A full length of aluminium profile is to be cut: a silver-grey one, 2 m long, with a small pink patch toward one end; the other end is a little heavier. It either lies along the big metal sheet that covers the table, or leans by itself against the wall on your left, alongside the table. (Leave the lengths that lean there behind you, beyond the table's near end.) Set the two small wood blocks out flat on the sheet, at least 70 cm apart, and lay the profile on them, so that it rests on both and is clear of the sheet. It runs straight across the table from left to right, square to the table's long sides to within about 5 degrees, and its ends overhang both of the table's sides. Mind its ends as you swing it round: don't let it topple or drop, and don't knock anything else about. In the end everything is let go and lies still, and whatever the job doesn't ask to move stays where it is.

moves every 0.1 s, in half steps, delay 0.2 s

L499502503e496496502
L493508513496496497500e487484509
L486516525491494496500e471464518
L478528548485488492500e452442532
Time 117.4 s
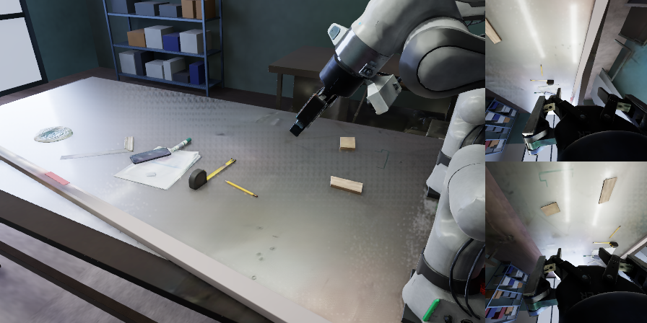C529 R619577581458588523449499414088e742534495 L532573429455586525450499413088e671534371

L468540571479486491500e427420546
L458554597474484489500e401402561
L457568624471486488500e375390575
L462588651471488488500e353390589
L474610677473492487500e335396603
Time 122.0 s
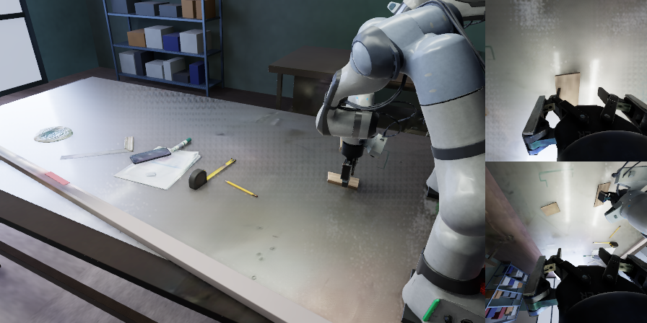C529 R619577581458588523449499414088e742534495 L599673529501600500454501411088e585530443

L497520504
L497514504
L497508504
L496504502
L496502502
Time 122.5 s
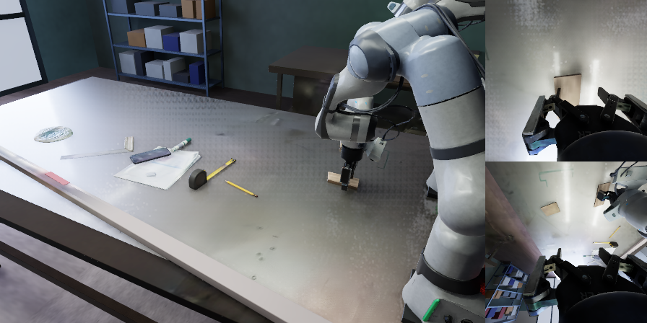C529 R619577581458588523449499414088e742534495 L599676529502600500454501411088e585531445

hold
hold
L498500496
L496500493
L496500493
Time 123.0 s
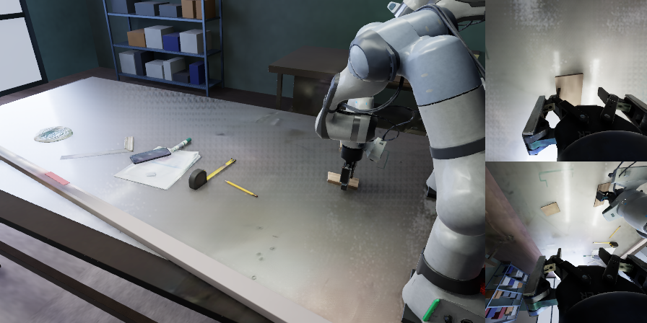C529 R619577581458588523449499414088e742534495 L599676530501600500454501411088e585531446

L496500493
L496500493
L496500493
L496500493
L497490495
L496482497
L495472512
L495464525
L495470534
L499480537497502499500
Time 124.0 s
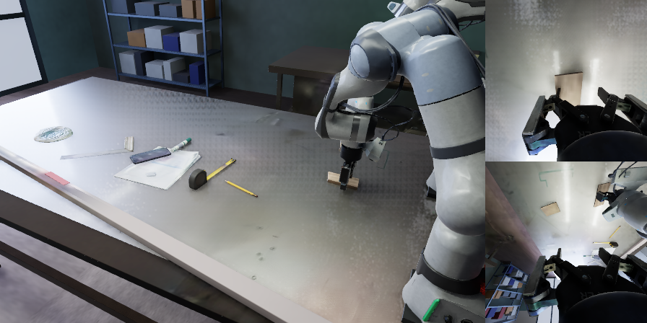C529 R619577581458588523449499414088e742534495 L598676530499600500454500411088e586531446

L505490536
L511500533498504496500
L513504529497504495500
L511512526499504494500
L509518522497502495500
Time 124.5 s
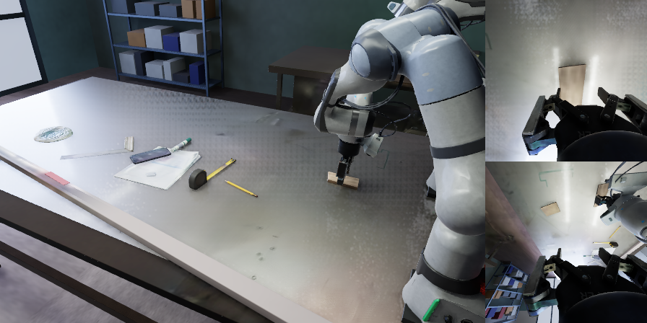C529 R619577581458588523449499414088e742534495 L596673534497600501454499411088e586532446

L509522522499502494500
L509518522499504494500
L511512521500504496500
L509506522
L509502520
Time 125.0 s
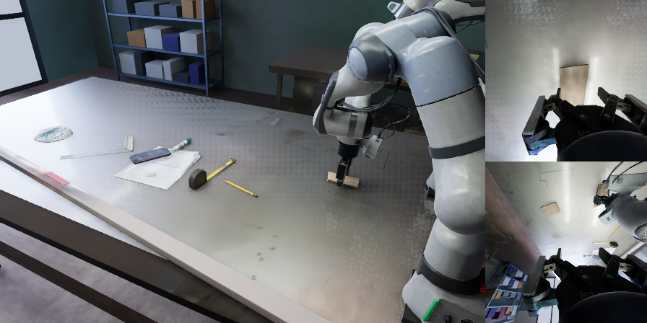C529 R619577581458588523449499414088e742534495 L596676535498600499454499411088e586533448

L509500520
L509500520
L508500519
L507502512
L506502506
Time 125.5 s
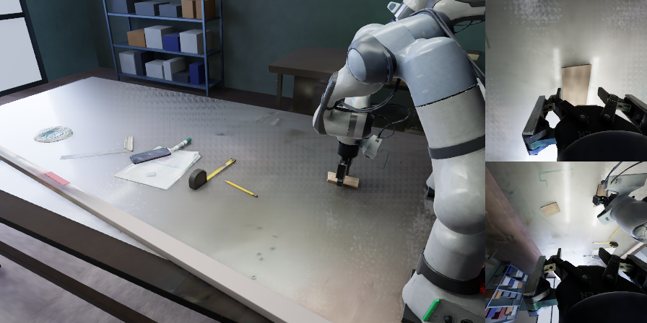C529 R619577581458588523449499414088e742534495 L597676537498600500454499411088e585534449

hold
hold
L500496496
L498496496
L498496496
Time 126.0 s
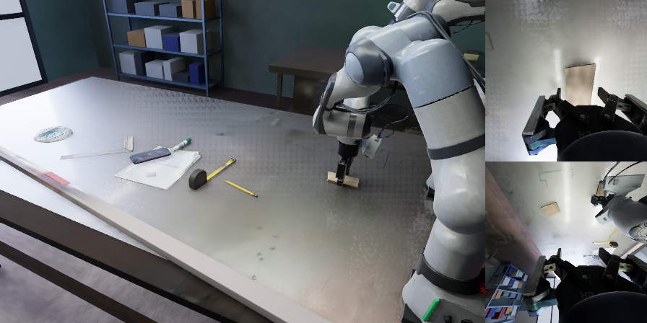C529 R619577581458588523449499414088e742534495 L598677538499600500452500412088e585535450

L497496495
L498496496
L498498496
L500498496
L500498496
